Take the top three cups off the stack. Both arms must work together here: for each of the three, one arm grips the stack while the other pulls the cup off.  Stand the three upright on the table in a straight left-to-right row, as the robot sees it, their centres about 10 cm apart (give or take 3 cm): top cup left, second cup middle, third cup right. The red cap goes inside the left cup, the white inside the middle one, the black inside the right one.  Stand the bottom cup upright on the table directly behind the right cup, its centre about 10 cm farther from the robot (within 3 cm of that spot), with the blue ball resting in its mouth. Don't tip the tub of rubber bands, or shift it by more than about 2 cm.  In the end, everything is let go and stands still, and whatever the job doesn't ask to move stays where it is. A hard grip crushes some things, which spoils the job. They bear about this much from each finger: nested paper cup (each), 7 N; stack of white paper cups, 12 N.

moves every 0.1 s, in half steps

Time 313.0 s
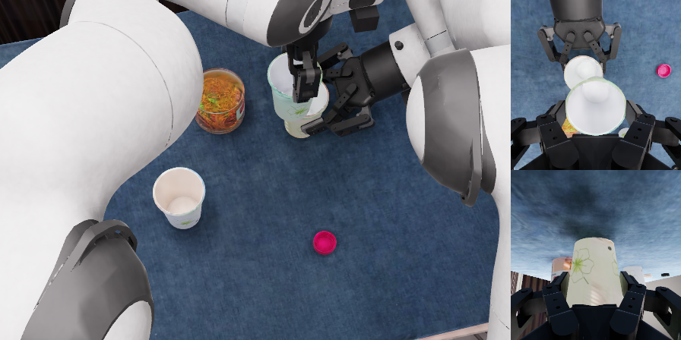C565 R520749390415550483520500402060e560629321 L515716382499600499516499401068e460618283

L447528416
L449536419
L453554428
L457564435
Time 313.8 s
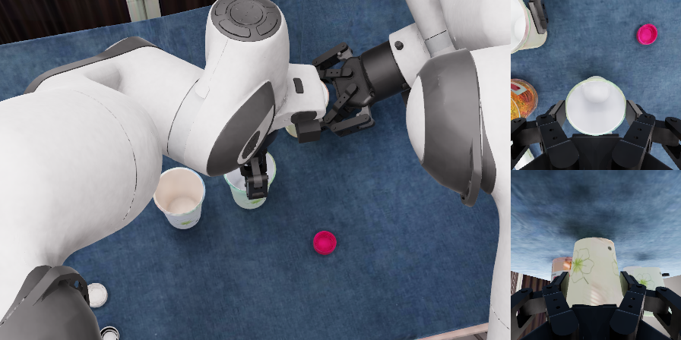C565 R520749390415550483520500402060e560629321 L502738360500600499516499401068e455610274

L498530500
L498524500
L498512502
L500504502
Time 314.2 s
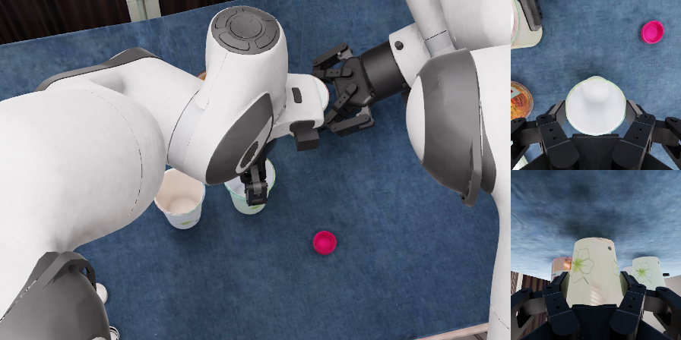C565 R520749390415550483520500402060e560629321 L501742360500600499516499401068e455611276

L500498502502500500517
L498500500502500500517
L498500500502500500513
hold
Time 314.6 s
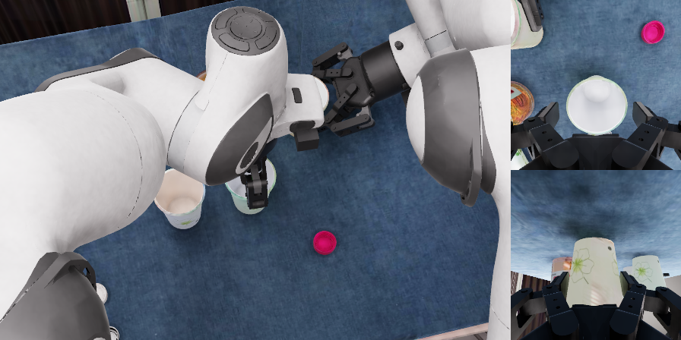C565 R520749390415550483520500402060e560629321 L501742360500600499516499401085e455611276

hold
hold
hold
L503480505
L506458510500498500500
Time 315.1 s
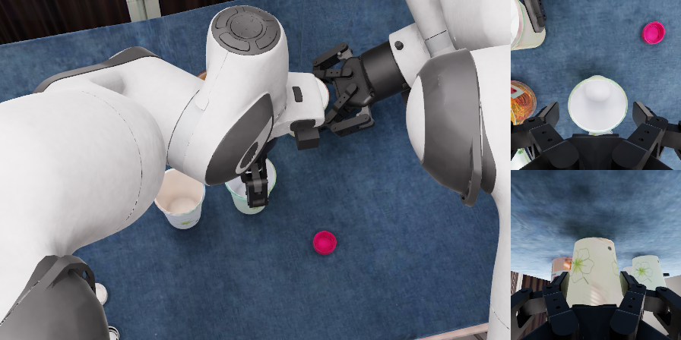C565 R520749390415550483520500402060e560629321 L502739361500600500516500401085e455611276

L525442536
L540444556498496500500
L556468578496494499500
L557488583496496501500
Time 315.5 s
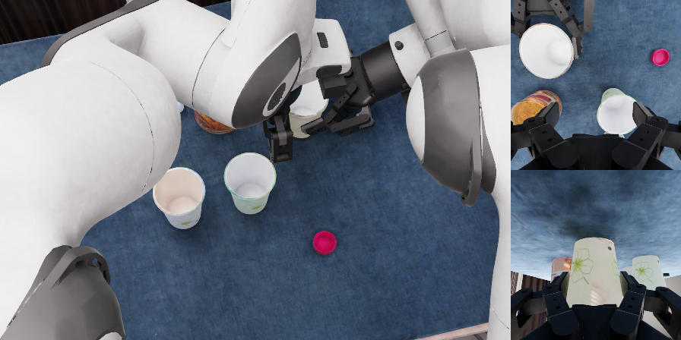C565 R520749390415550483520500402060e560629321 L510730373500600500519500402085e458615279

L556508587498496502500
L553516582
L541530563498496500500
L530538548
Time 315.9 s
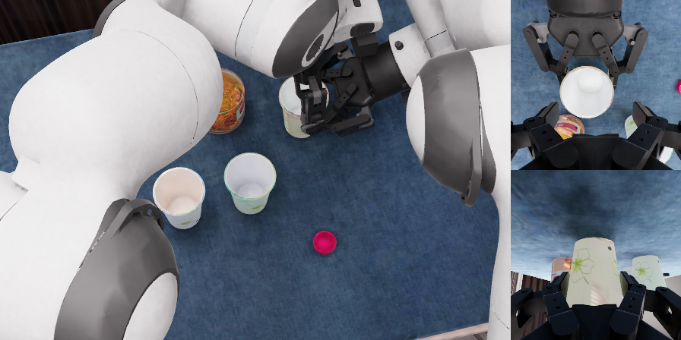C565 R520749390415550483520500402060e560629321 L520734388500600499522499402085e464627291

L515536526
L507528514
L499512504
L501504504
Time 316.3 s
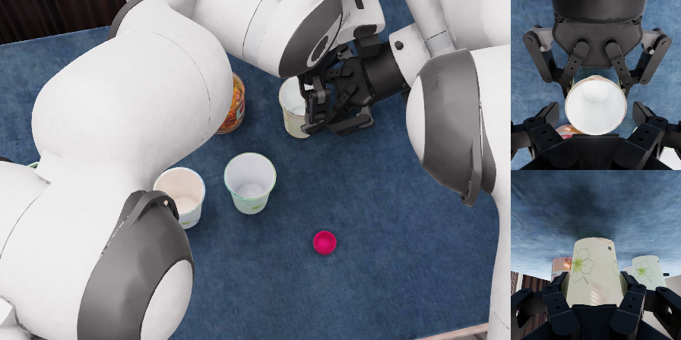C565 R520749390415550483520500402060e560629321 L521739390500600499522499402085e465633294

hold
hold
hold
hold
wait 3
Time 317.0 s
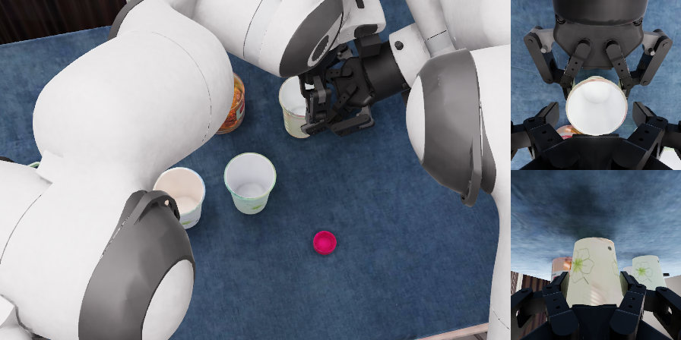C565 R520749390415550483520500402060e560629321 L522739391500600499522499402085e466633295

L500500500500498500484
L500498500500498500484
L500498500500500500488
hold
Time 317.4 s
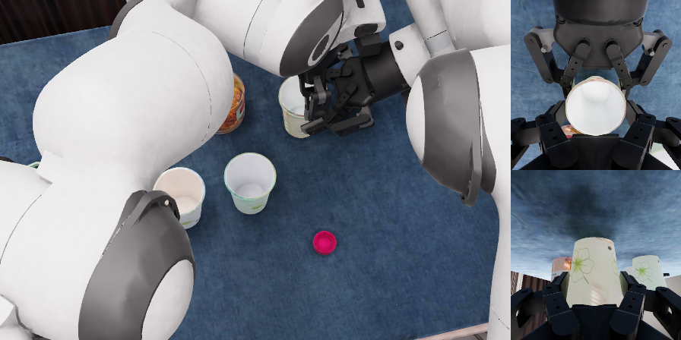C565 R520749390415550483520500402060e560629321 L522739391500600499523499403069e465633295

L500498500
hold
L498492500
L498486498
L500482498
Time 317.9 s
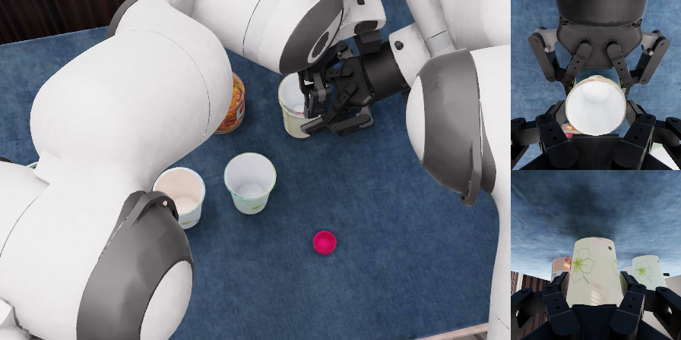C565 R520749390415550483520500402060e560629321 L521737391500600499523499403069e465632294

L500484498
L500494498
hold
hold
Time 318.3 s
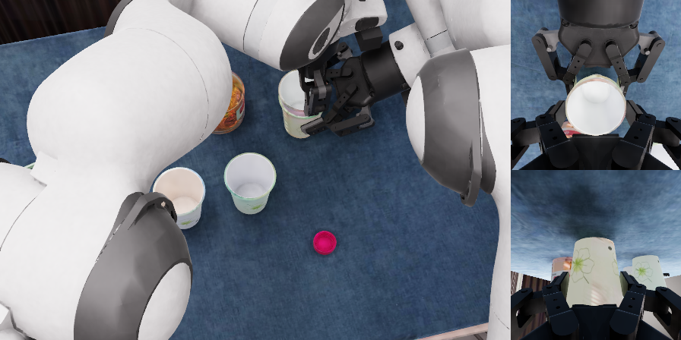C565 R520749390415550483520500402060e560629321 L521736391500600499523499403069e465631293

hold
L500482498
L500464498
L500440498
L500432500
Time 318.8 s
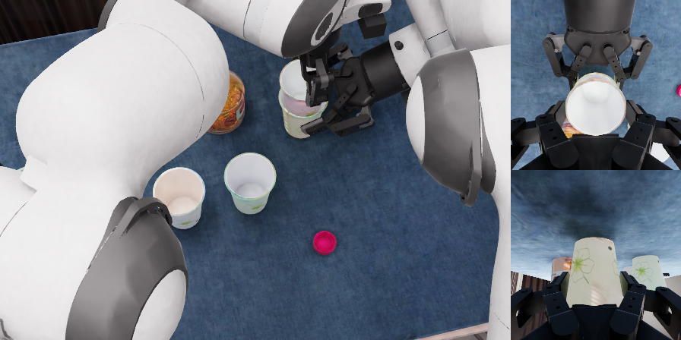C565 R520749390415550483520500402060e560629321 L522727391500600499523499403069e465628292

L500440500
L498450500
L500468498
L500474498
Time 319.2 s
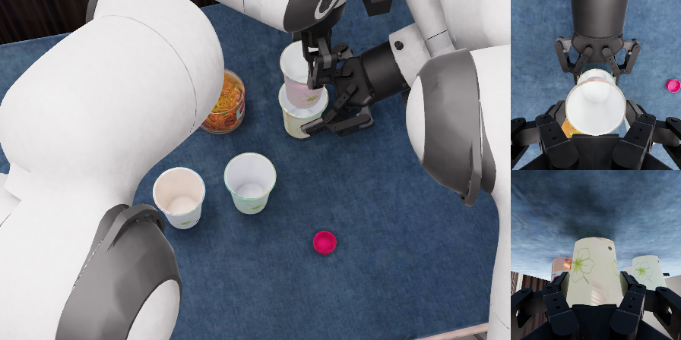C565 R520749390415550483520499402060e560629321 L521717391500600499523499403069e464626289

L500488498
hold
hold
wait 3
L505502479
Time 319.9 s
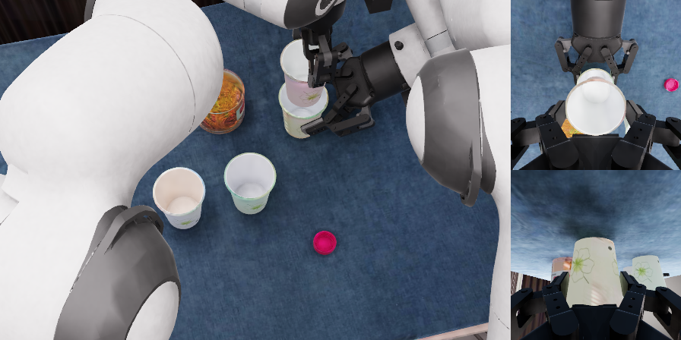C565 R520749390415550483520500402060e560629321 L522717390500600499523499403069e464624288

L508502457
L512510423
L513516407
L513544409
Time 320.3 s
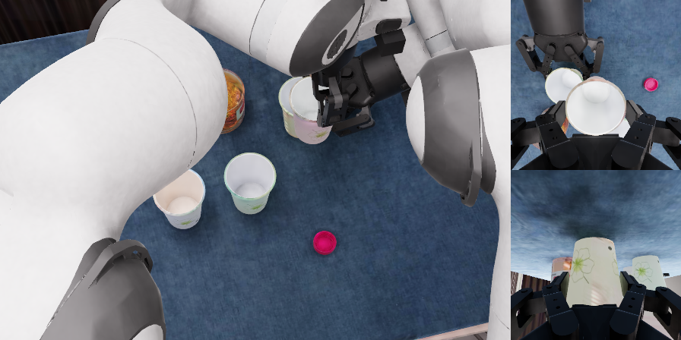C565 R520749390415550483520500402060e560629321 L524720374500600498522498403069e463618281

L512564423
L506578454
L503576476
L499560496
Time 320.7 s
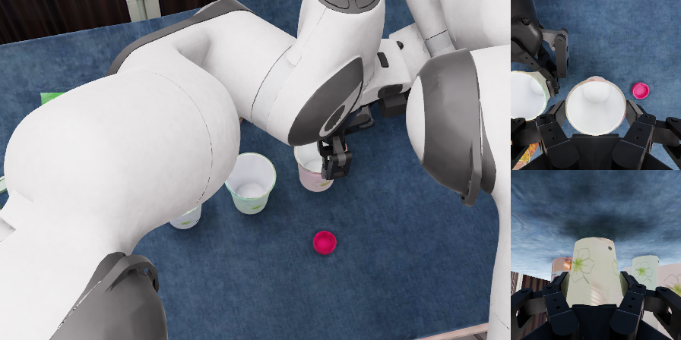C565 R520749390415550483520500402060e560629321 L526735365500600498522498403069e464617280

L500548500
R500506500 L500532502
R498512500 L500524502
R498510500 L500512502
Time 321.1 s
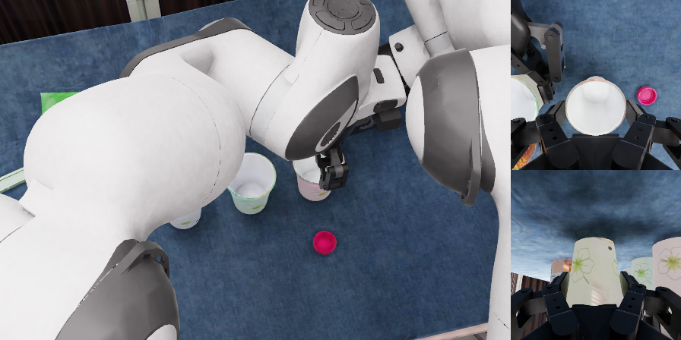C565 R520750390415550483520499402060e560630321 L526742365500600498522498403069e465619283

R498506502
R499500506500500500515 L500498500504500501516
R499500504500500500515 L498500500502500502516
R499502504500500500513 L498500500502500502513
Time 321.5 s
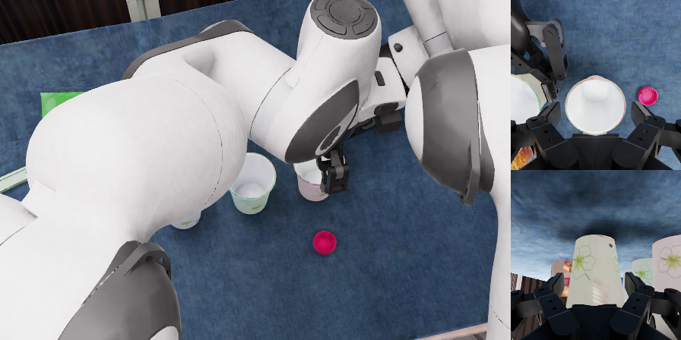C565 R520750390415550483520500402073e560630321 L526742365500600499522500403083e465619282

R498502502
hold
hold
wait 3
R523498505 L500482500
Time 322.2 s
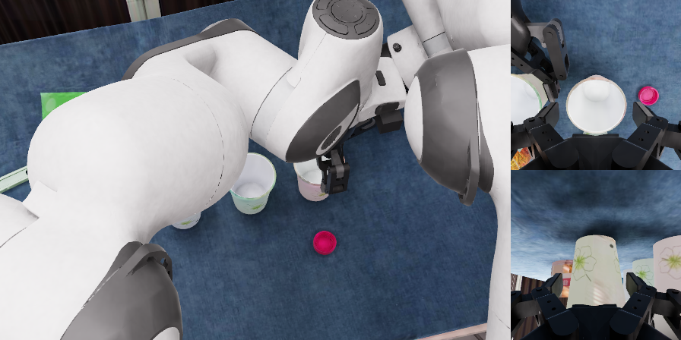C565 R520751390415550483520500402075e561630321 L526741365499600500522500403085e465619282

R545496508 L498464500498502498500
R567482511 L472456487497512493460
R568470509 L448462476494520488460
R550466507 L418480465495526485460
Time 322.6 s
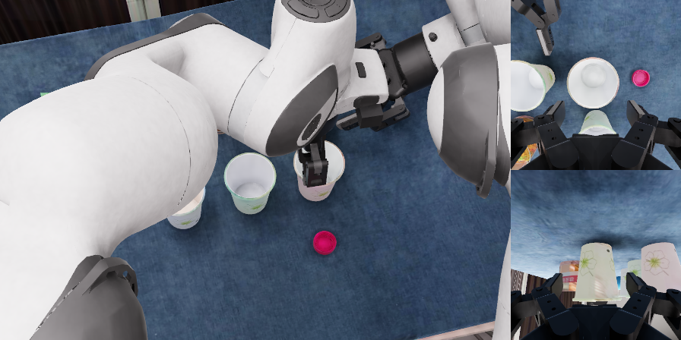C565 R533747393415550483519500402075e565630321 L518734363504600498512497401067e459613277

R534466502 L411484459494530482460
R531460499500500500510 L406490454494532482460
R539450499500500500510 L407492456494532482469
R535454498500500500507 L409498459496532481478
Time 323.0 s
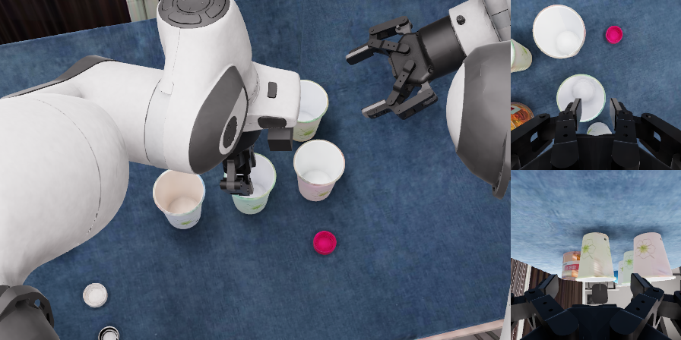C565 R540738394415550484519500402085e568627319 L498732354515599491487493401030e450606268

R524468495 L409500459494532480488
R505490495 L407502456494532482500
R501498496 L407504458494532482500
L409510459496532483500
